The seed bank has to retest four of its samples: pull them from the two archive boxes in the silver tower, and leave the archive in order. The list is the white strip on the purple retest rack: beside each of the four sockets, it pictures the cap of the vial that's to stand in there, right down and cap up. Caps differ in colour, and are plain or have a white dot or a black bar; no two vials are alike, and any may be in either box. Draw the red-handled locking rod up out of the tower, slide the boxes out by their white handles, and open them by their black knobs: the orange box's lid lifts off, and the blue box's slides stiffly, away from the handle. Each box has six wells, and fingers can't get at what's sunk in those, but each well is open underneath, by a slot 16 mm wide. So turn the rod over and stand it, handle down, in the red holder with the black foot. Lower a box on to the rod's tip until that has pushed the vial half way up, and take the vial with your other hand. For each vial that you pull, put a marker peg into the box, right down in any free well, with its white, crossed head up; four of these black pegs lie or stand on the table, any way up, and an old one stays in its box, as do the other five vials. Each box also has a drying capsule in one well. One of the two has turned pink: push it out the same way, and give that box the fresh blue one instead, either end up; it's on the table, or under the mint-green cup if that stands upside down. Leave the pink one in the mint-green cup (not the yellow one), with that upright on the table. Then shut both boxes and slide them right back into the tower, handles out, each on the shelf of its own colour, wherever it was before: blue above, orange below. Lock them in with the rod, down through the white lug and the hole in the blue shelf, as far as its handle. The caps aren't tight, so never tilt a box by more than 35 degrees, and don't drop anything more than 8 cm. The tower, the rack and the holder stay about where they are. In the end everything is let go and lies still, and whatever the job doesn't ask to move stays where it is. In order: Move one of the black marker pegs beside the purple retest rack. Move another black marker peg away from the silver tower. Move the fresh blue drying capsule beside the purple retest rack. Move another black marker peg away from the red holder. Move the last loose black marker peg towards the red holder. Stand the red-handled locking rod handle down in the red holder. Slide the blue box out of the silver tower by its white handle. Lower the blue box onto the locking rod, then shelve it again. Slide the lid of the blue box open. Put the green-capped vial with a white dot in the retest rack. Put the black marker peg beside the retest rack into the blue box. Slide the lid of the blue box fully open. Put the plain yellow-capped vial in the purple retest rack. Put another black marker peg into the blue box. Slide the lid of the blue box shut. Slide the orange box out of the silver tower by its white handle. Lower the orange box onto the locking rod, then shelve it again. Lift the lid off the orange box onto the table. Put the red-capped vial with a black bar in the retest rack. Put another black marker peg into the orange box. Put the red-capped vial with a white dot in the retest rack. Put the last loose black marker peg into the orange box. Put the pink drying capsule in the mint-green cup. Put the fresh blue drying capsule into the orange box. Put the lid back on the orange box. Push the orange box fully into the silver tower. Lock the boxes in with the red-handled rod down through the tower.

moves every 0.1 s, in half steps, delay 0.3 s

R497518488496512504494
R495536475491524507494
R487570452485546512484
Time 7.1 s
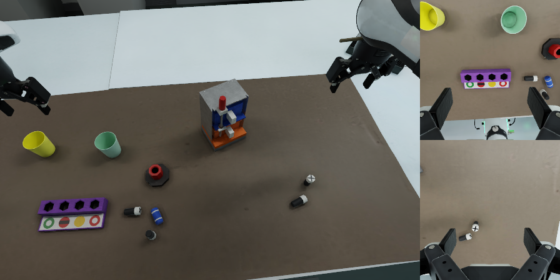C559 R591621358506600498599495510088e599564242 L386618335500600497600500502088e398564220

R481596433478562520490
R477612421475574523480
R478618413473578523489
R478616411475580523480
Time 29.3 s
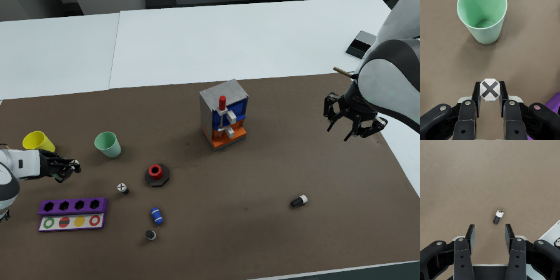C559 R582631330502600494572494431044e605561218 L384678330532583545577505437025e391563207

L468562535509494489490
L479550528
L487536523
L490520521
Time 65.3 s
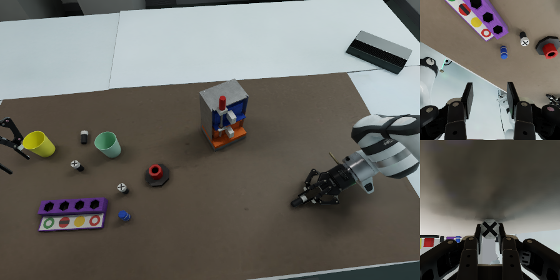C559 R575698306423553465541499409025e603570258 L381630307541586472557500582044e391564215

R416406478541468478490
R379408468558458468490
R346430454569452464490
R333448443573452464490
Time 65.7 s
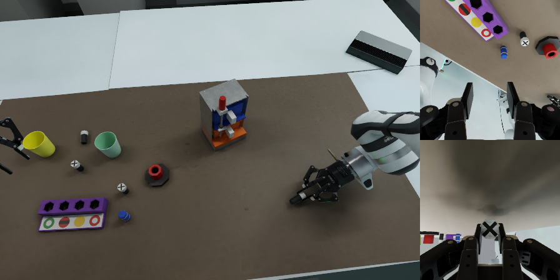C559 R571692308426556464546503411025e602567252 L381630307541586472557500582044e391564215

R338468439573452464490
R347482444570452466490
R354490453570454466490
R357492464570454468490
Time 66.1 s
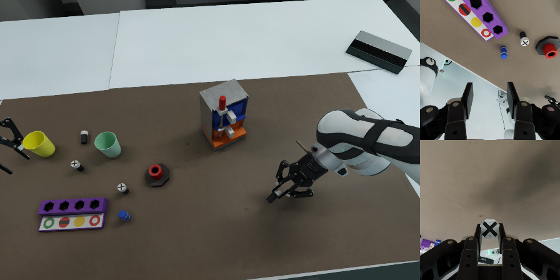C559 R543685305446578470568519429025e600562233 L381630307541586472557500582044e391564215

R357490470570454468490
R354488475568454469490
R347488483568454469490
R340492492566454471490
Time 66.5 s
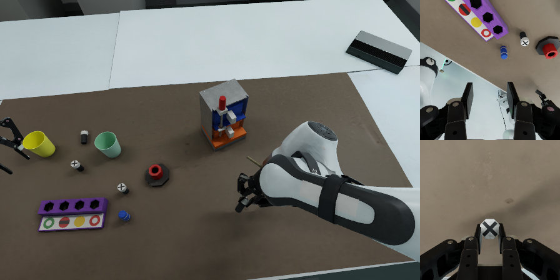C559 R518685298467594488586525456025e597561225 L381631307541586472557500582044e391564215

R379494502546466483490
R384500509540468484490
R419498523531476489490
R403496521540472484490
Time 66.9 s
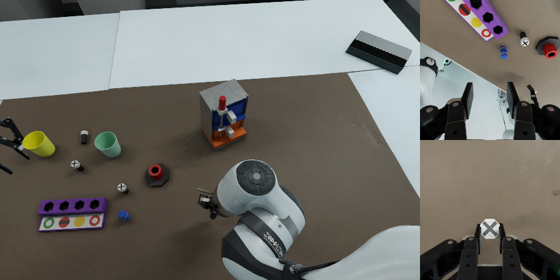C559 R495684291483598513597519485025e590562225 L381631307541586472557500582044e391564215

R418494515534478488490
R403498507542472483490
R393500504549466477490
R411514504540472482490
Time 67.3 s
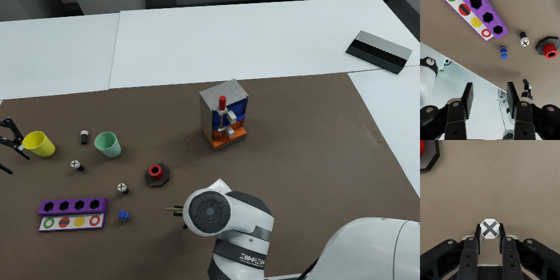C559 R483685292488595528599513501025e582564233 L381631307541586472557500582044e391564215

R433530502527482489490
R464530512515490494490
R486520521510494497490
R495504524510496499490
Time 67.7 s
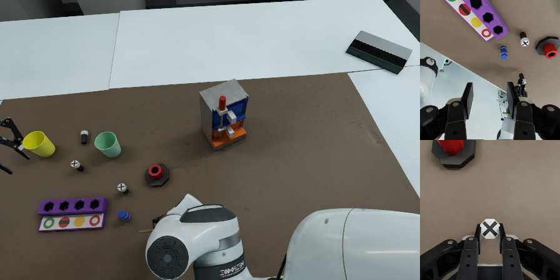C559 R470689290491590543599502516025e575568241 L381631307541586472557500582044e391564215

R498492520512498501490
R500492514510498501490
R501492512510498499490
R501492512510496499490
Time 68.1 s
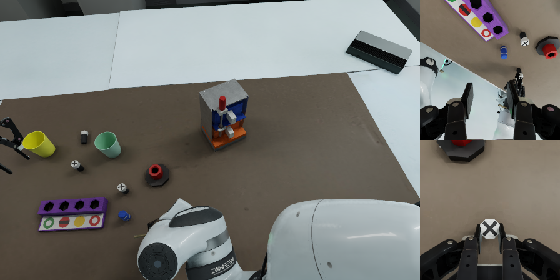C559 R468693291492590543599501517025e571571245 L381631307541587472557500582044e391564215

R501492512510496499490
R501492512510496499490
R501492512510498499490
R501492510508498501490
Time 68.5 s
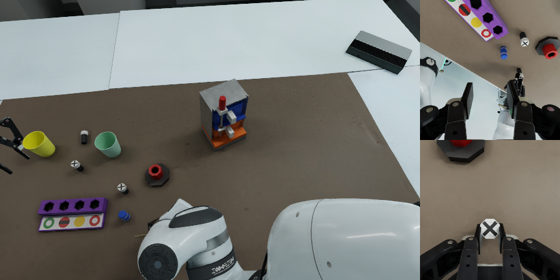C559 R468693291492590544599501517025e571571245 L381630307541587472557500582044e391564215

R501492506
R500492504
R500492502
R500492500
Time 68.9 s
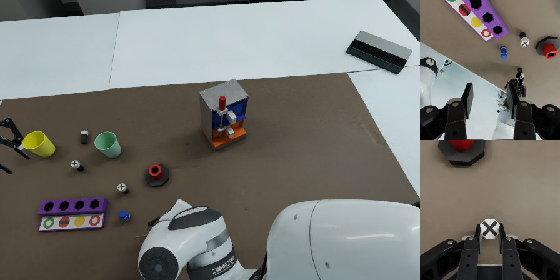C559 R468693292492588547598500518025e571571245 L381631307541587472557500582044e391564215

R502492500
R502492500
R502494500
R502494500
R502494500
R502494500
R502496498
hold
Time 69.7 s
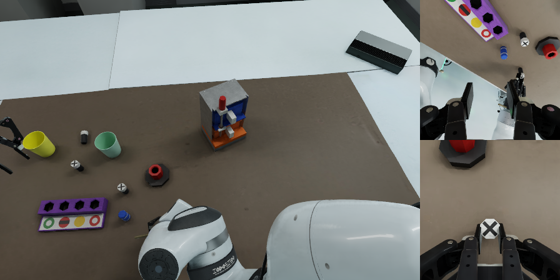C559 R468692292491588547598500518025e571571245 L381631307541587472557500582044e391564215

R504502498
R504502496
R504504496
R504504496
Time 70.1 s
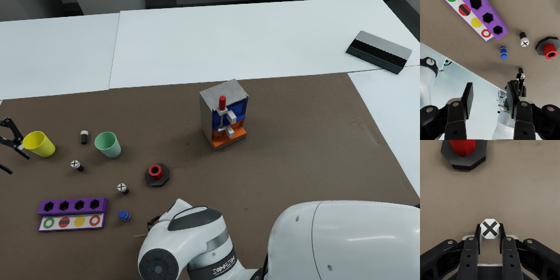C559 R468692293491588547598500518025e571571244 L381631307541587472557500582044e391564215

R504502498
hold
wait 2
R500502500504500502490
R500506500508500503490
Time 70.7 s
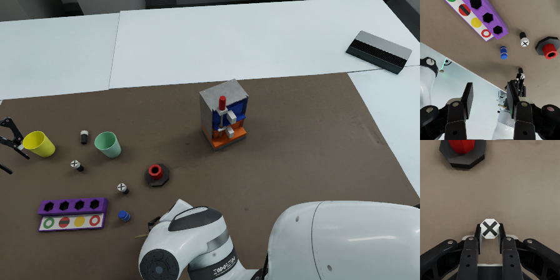C559 R468692292491588547598500518025e571571244 L381631307541587472557500582044e391564215

R498506500506500503490
R498506498
R496504500502500502519
R496502502502500502519
R498500502502500500519
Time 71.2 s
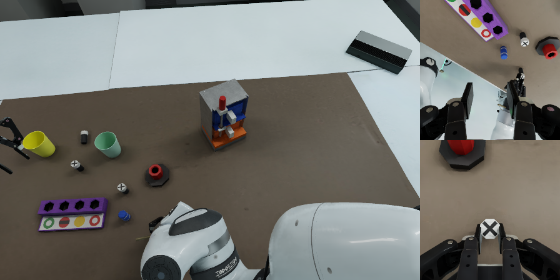C559 R469692292491586550598500518025e571570244 L381631307541587472557500582044e391564215

R498500502500498500512
hold
hold
R498480498
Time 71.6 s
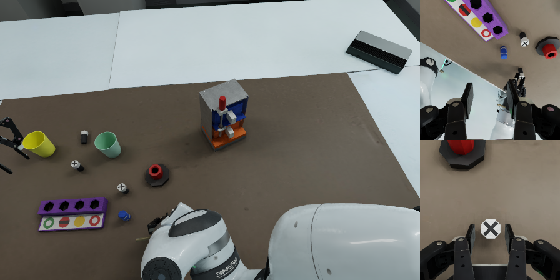C559 R469692292491586550598501518043e571570243 L381631307541587472557500582044e391564215

R499460492
R504438496497494490500
R512422499492490479500
R526422523483482454500
R531426544477474437500
R529438560468470426500
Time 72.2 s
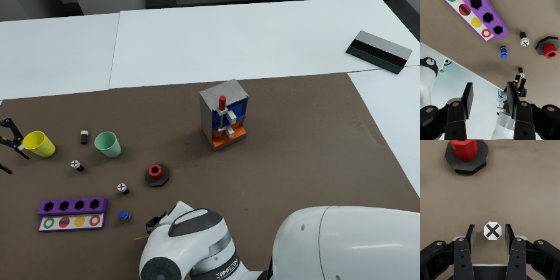C559 R469686293491586550598499520043e573569241 L381631307541587472557500582044e391564215

R523452563463468421500
R513468562457468419500
R505482559453468418500
R500490556449468418500
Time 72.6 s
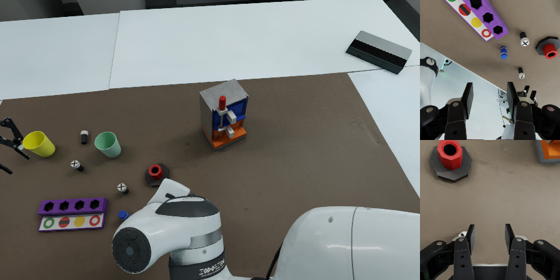C559 R477671302516587547588467533043e572569242 L381631307541587472557500582044e391564215

R497490558451468418500
R501484566455468418500
R502482569457468417500
R506478569457470417500
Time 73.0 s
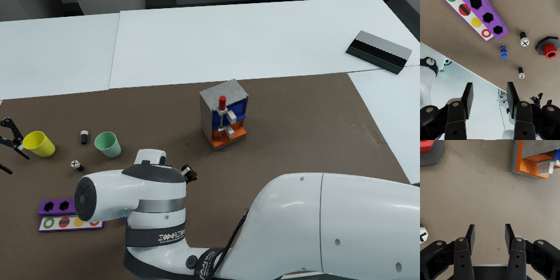C559 R483663312545581538561441553043e562578250 L381630307541587472557500582044e391564215

R508478567457472417500
R513480566457474419500
R515480564457474419500
R519482563457476419500
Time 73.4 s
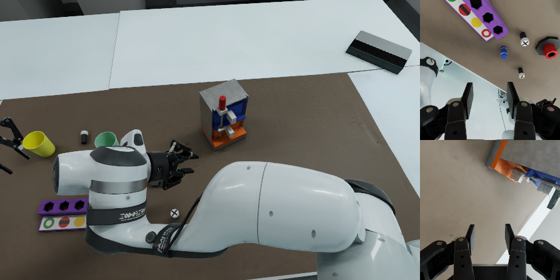C559 R487654324570560538522431569043e546595256 L381630307541587472557500582044e391564215

R525480563459476419500
R529478562459476419500
R533474564461474417500
R535466564461474415500
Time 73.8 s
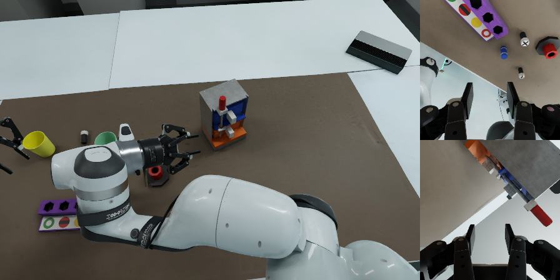C559 R489646336583533544482441579043e535610255 L381630307541587472557500582044e391564215

R537464567462472413500
R540466569461470415500
R546466570463470417500
R557486561469478440500
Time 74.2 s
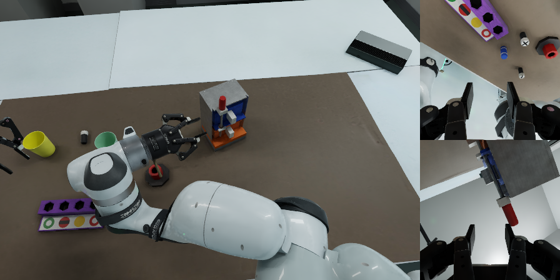C559 R493639347585506553452466581043e535612256 L381630307541587472557500582044e391564215

R565506550476488461500
R551516528482494478500
R531518514486498484500
R514518502487498488500
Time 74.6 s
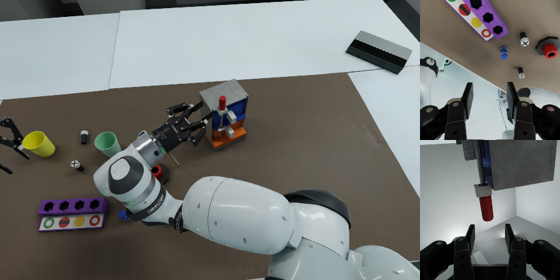C559 R498634357577487563436491576043e539604257 L381630307541587472557500582044e391564215

R504518498489500491500
R502518498489500491500
R502516500489500493500
R502514500491500493500
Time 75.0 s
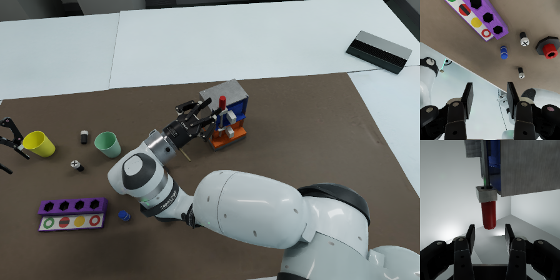C559 R502634359576486564435495576043e542600257 L381630307541587472557500582044e391564215

R502510500494500495500
R502506500
hold
hold
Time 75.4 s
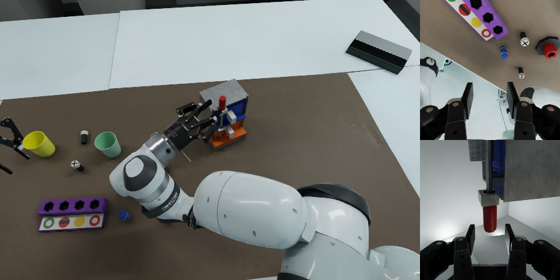C559 R502636358575486565435500576043e542600257 L381630307541587472557500582044e391564215

R502498502
hold
hold
hold
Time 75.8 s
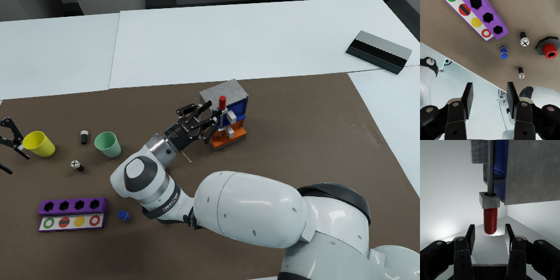C559 R502637358575486565435501576043e542600257 L381630307541587472557500582044e391564215

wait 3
R509504507
R518508516
R528512523
R535516530
R535516530
R533514526
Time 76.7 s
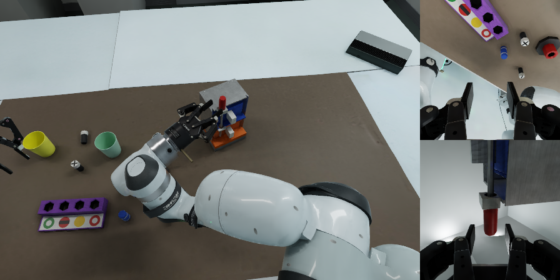C559 R503637360575486564435501576043e543599258 L381630307541587472557500582044e391564215

R522508517
R513504508506498503500
R506500503506498503500
R502500500506498503500
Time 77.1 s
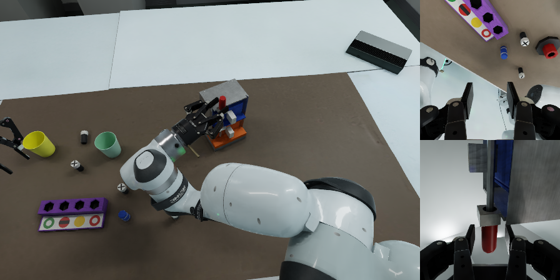C559 R508639364576486564436503577043e545599260 L381630307541587472557500582044e391564215

R502500500506498503500
R502500500506498503460
R502500500504498502460
R502476498504498502460
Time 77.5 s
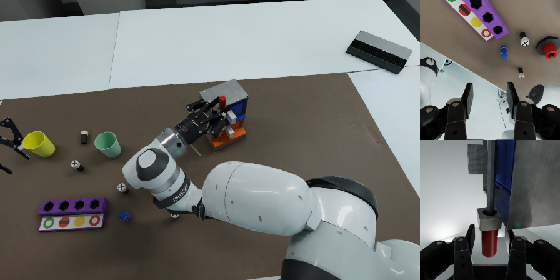C559 R508639364576486564436502577043e545599260 L381630307541587472557500582044e391564215

R500454498502498502474
R500424498500498500478
R500402498500500500479
R500388498498500498479
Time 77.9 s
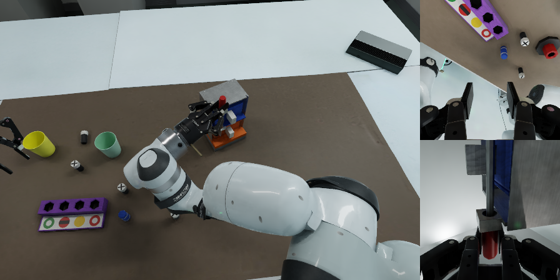C559 R509638365575486564435499576022e546597260 L381630307541587472557500582044e391564215

R498386500
R498388500
R498390500
R496392500494500495490
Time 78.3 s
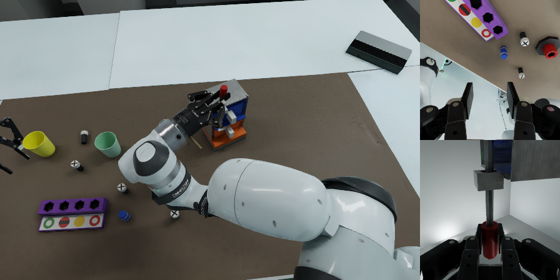C559 R509623364575486564435497576022e549592257 L381630307541587472557500582044e391564215

R496394500494500497490
R494392501
R494390501
R488398499500504502490
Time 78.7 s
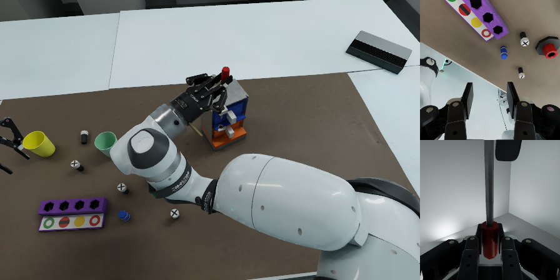C559 R510607364574486565434498575022e552587254 L381630307541587472557500582044e391564215

R484408498503504508490
R461474486520504538490
R440534475533502564490
R423588465545504586490
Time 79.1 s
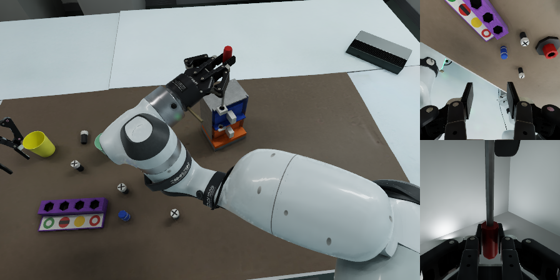C559 R510592364574487565434495575022e554584252 L381630307541587472557500582044e391564215

R414624460547506598490
R414634458549510602490
R418636459549510604490
R422630457546510606490
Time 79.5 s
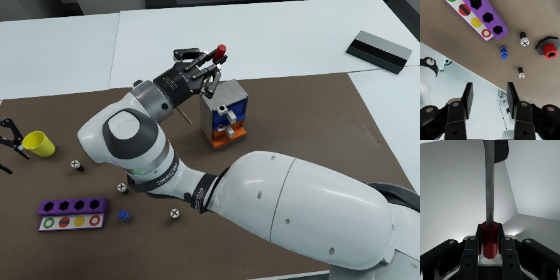C559 R501596360574498568438457566022e551586252 L381630307541587472557500582044e391564215

R424626457546508606490
R422622459546506606490
R422622459546504606490
R426624459547504604490
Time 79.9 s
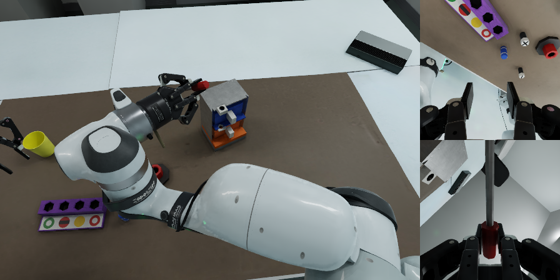C559 R489614353569517570472416547022e546591252 L381630307541587472557500582044e391564215

R431624456547504602490
R437618453547504602490
R439612451547502602490
R441608449547502602490
